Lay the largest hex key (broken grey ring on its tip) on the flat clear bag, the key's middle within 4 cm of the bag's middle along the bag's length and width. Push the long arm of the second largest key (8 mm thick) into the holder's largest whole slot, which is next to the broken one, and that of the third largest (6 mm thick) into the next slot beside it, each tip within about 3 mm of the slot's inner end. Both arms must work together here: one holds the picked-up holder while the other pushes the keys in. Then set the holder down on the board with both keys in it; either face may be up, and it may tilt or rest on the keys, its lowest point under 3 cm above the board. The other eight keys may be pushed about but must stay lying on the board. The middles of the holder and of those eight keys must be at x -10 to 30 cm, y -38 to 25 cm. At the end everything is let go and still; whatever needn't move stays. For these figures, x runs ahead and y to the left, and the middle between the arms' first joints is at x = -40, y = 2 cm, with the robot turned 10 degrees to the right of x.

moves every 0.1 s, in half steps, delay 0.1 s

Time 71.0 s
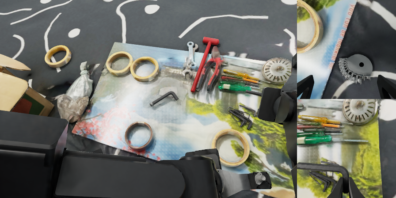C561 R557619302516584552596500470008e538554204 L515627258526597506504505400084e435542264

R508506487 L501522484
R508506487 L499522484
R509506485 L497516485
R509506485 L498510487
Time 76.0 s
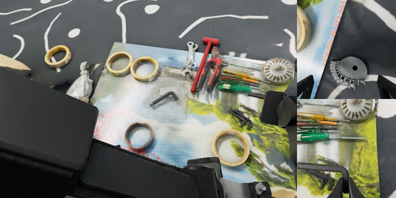C561 R558619301517584551595499470008e538555203 L515631255526596505503504400084e450531268

L485530493498496500491e473538481
L487530495e469542480
L487528493494488499500
L480528510502490502500
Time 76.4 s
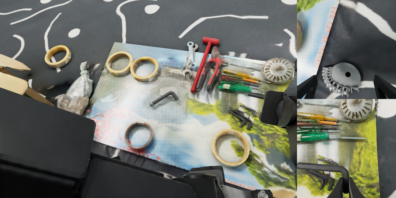C561 R558619301517584551595499470008e538555203 L517633251529596504503503400075e448535265

L481526517502494502500
L486526512
L486520510
L489516506e487516492
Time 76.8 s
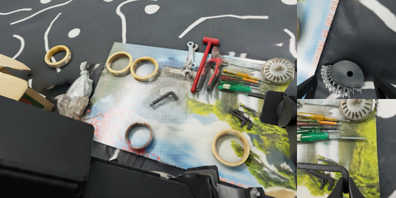C561 R558619301517584551595499470008e538555203 L515636253528596504505503400075e447536264

L491512504e487514493
L488512498498494502500
L485512503
L487512504
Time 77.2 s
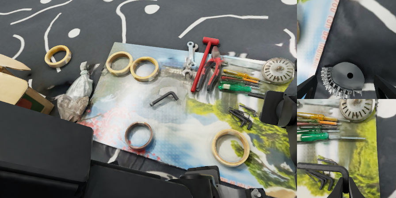C561 R558619301517584551595499470008e538555203 L516636253529596505504504400075e447538263

L487512504
L487512504
L487512504
L487512504
L489510504
L491506506
L495502505
hold
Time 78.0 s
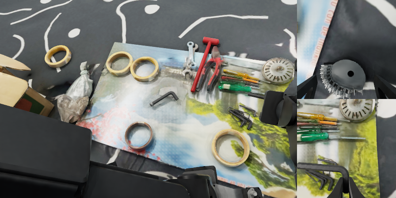C561 R558619301517584551595499470008e538555203 L514638253528596505505504400075e446538263

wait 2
L500502502
L497504504500498500500
L495508507
L495512505
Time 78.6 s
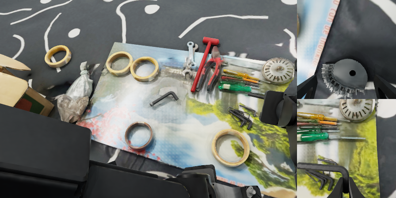C561 R558619301517584551595499470008e538555203 L514638254528596505506504400075e446538263

L495518505
L498518502
L500516500
L507510495
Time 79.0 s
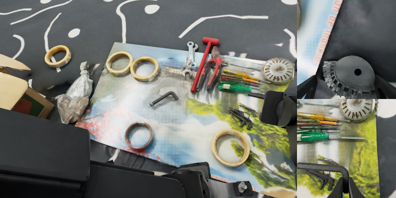C561 R558619301517584551595499470008e538555203 L512641256527596506507504400075e446539262

L507508493500498498460e503510486
L507508493502498498460e503510486
L500500500500500500460
L500500500500500500460
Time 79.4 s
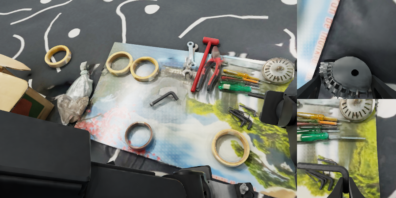C561 R558619301517584551595499470008e538555203 L512641255527596505507503400065e446540261

L502504500502502500460
L507500497
L505500505
L505500505
L503500505
L503500505
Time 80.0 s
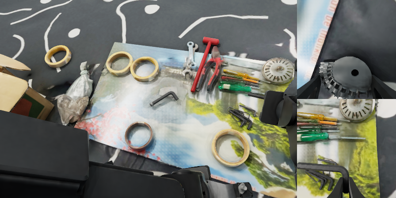C561 R558619301517584551595499470008e538555203 L512641255527596504507503400065e445540261

L503500505
L503500505
L503500505
L503500505
L503500505
L503500505
L503500505
L503500505
L503500505
L503500505
L503500505
L503500505
L503500505502500500514
L503500505502500500509
L503500505502502500508
L504500499
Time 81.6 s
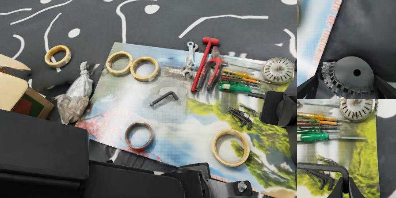C561 R558619301517584551595499470008e538555203 L512641255527596505507503400072e445540262

hold
L504500501
L506500499502502498500
L508500500503502496500
L511498498501502494500
L513500498501500494500
L513500498
L509502496
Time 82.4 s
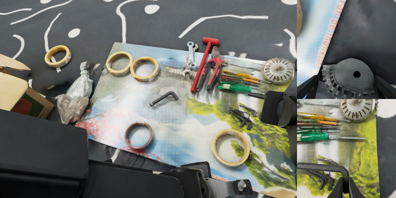C561 R558619301517584551595499470008e538555203 L513641256530595506507503400073e445540262

L509504494
L509504496
L509504496500502498460e502508490
L509504496500502498460e502508490
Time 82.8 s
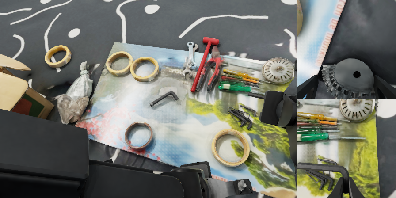C561 R558619301517584551595499470008e538555203 L513641256530595505506504400069e445540262

L500500500500500500460
L500500500500500500460
L500500500500502500460
hold
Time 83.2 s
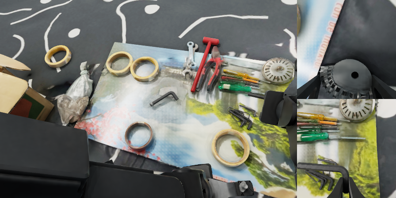C561 R558619301517584551595499470008e538555203 L513641256530595505506503400066e445540261

hold
hold
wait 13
L500490500
L500480500
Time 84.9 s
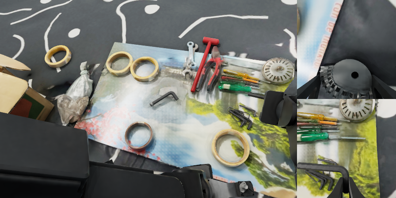C561 R558619301517584551595499470008e538555203 L513641255530595505506503400066e444540262

L492458500497506495490
L488436508492512488490
L482422519489520482490
L479420516486524477490
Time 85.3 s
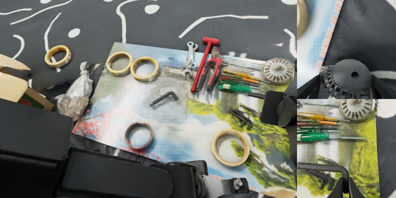C561 R558619301517584551595499470008e538555203 L510635257533595501501500400066e438538268

L485442505489518484490
L483442503487516485490
L484432499483522481490
L488438508489516484490
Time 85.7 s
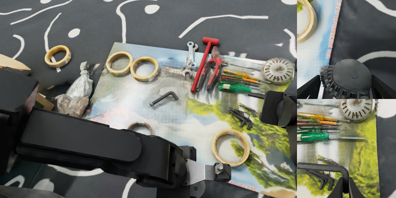C561 R558619301517584551595499470008e538555203 L505624259542590487486492401066e427531278

L477442526492514486490
L478434508485522481490
L482444509489516484490
L479446523493516484490
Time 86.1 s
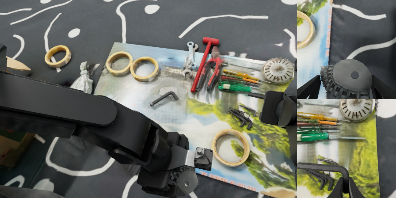C561 R558619301517584551595499470008e538555203 L500614262549583474472487405066e419524285

L478438508490524480490
L483454513504526478490
L492474513512524478490
R492496499504494501493 L498488487512524478490
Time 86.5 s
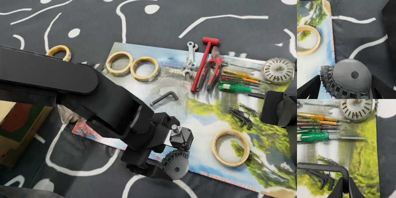C561 R558619301517584551595499470008e538555203 L497605267556576466456492411066e414517289

R484492499506486503493 L499494486514524478490
R474486495509474504493 L498490487512524478490
R469480494511466504493 L498492491516524479490
R465478493511464504493 L499490494516524479490
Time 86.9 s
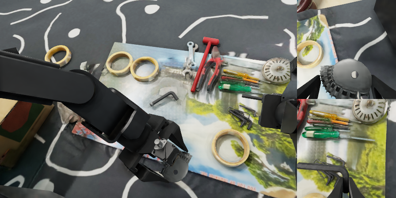C561 R554618300506582557599504483008e540555199 L497605266561571464440510420066e414517290

R460478495511464504493 L500490490514524478490
R460478495512464502493 L500492492514524478490
R460478495514464503493 L500492492515524476490
R463482493511464504493 L499492494516524479490
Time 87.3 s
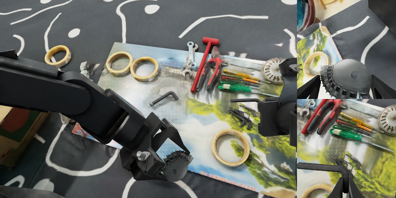C561 R546614299488577563599508510008e546553195 L497605266566565461431531434066e414516290

R463484491511464504493 L497494493516524479490
R464482495511464504493 L499494496516524479490
R464480497511464504493 L497496495516522479490e489508496
R469476504511464504493 L498496498516524479490e487512493
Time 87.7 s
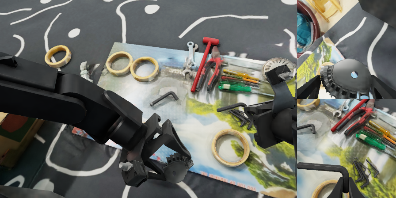C561 R537611296467570563592510537008e551551194 L497604264568559457427550454066e414516290

R471476503512464502493 L500494500512518478490
R474482499510464502493 L496504497514518478490
R470484496510464502493 L493506495514522478490
R472484499510466500493 L493508497514522480490
